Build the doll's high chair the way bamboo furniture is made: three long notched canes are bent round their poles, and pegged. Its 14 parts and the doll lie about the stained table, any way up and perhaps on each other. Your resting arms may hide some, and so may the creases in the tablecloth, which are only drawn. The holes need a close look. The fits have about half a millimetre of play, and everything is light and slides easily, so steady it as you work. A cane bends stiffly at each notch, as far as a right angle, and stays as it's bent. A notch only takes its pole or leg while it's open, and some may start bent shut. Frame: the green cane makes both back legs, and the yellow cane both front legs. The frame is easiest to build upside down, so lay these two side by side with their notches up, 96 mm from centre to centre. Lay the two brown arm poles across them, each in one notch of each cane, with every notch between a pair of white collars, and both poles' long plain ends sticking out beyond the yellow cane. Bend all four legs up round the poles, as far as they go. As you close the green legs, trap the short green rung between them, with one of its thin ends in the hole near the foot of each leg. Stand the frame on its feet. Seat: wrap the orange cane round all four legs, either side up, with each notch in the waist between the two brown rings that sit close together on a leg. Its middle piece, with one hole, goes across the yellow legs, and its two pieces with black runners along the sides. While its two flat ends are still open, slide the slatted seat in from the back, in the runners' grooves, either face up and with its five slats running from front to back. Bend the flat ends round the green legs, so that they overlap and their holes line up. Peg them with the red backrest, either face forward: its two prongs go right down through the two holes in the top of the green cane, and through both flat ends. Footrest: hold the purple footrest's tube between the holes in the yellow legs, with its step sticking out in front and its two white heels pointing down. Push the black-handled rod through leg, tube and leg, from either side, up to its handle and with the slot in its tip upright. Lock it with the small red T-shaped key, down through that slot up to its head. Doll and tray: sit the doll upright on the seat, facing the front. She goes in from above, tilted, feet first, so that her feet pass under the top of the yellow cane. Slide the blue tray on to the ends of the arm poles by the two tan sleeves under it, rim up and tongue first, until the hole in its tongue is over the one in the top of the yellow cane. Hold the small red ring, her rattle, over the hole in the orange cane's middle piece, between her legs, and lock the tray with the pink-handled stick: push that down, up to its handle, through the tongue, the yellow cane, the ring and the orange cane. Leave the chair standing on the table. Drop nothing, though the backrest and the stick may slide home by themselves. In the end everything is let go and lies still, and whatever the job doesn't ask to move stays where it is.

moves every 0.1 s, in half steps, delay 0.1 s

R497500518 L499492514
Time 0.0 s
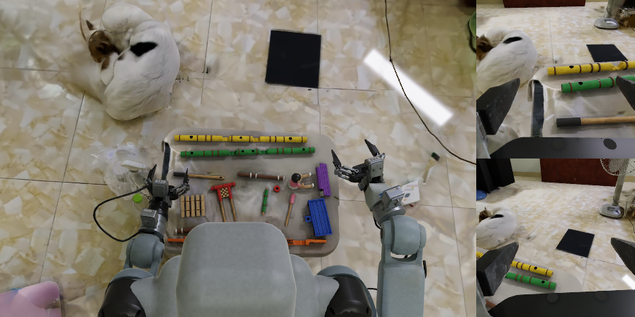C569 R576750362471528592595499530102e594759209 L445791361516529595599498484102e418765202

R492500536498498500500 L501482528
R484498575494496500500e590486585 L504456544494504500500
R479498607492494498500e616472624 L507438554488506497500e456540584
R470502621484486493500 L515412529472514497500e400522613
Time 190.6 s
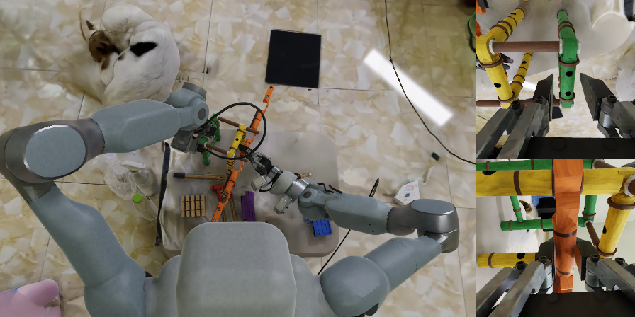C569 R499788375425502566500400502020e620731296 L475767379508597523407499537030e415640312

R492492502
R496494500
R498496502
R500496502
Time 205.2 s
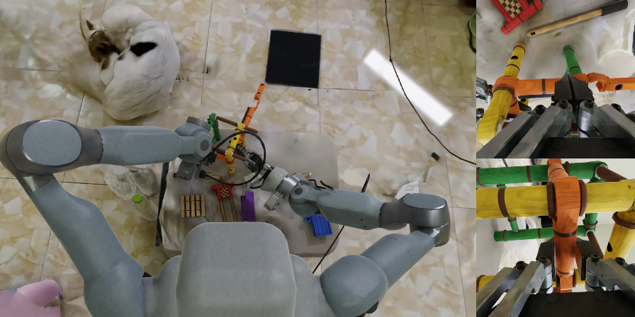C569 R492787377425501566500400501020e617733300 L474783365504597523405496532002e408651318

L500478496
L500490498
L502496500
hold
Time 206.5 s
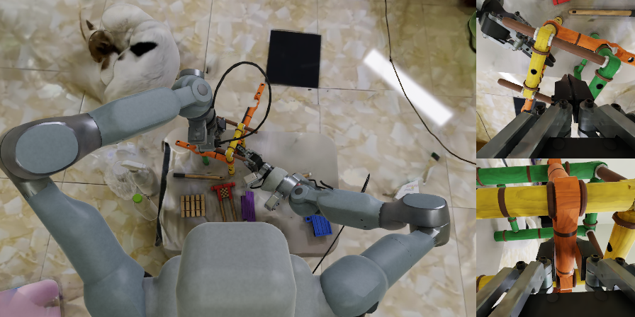C569 R492787377425501566500400501020e617733300 L488762379518598508402519496002e413649319

L581522598483466479500
L579530598485468481500
L573540596485466481500
L571548596485466481500e545616560
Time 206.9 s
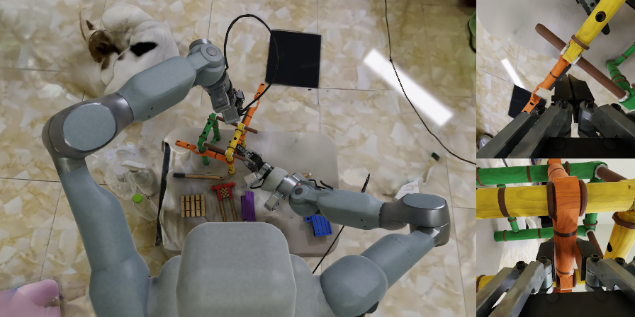C569 R492787377425501566500400501020e617733300 L505768397531595501410530470002e424665332

L565558593481460479500e537632556
L572562584477456473500
L549558561481460477500
L530552540485466481500
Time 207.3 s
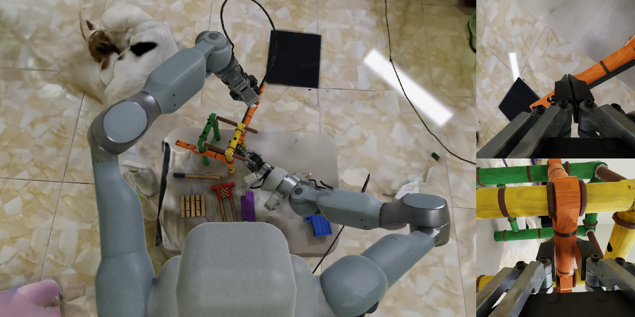C569 R492787377425501566500400501020e617733300 L518780412546589499428537442002e432685341

L521548519493482490500e506564508
L526550505498494498500e512556507
L522526497
L508508498
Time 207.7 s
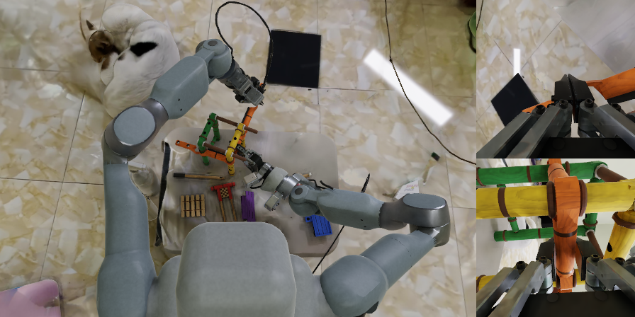C569 R492787377425501566500400501020e617733300 L522788413550587499434537435002e434695342

L498498504
L498500504
hold
L484500509
L467500518
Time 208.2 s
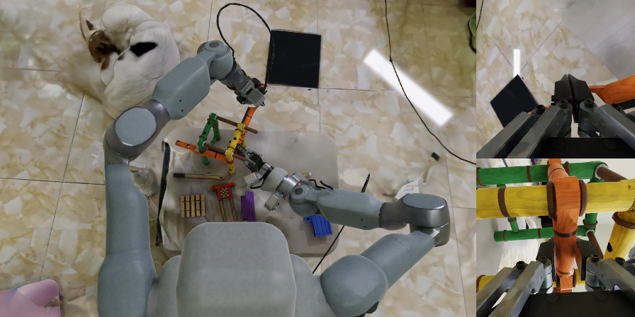C569 R492787377425501566500400501020e617733300 L521788414550587499434538435002e434696342

L455504522
L455506520
L453506514e474520497
L451506512e470522496
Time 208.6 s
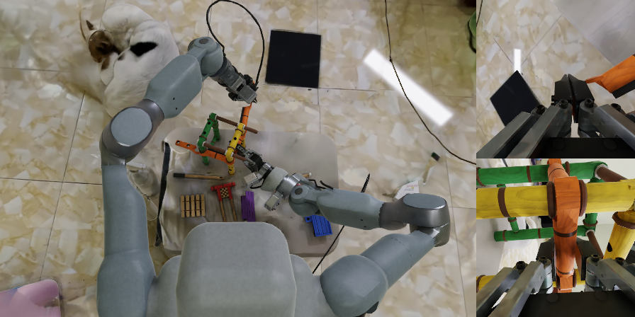C569 R492787377425501566500400501020e617733300 L512788418549587500434537435002e431697342

L458504506
L458504504
L456506500
L456506496
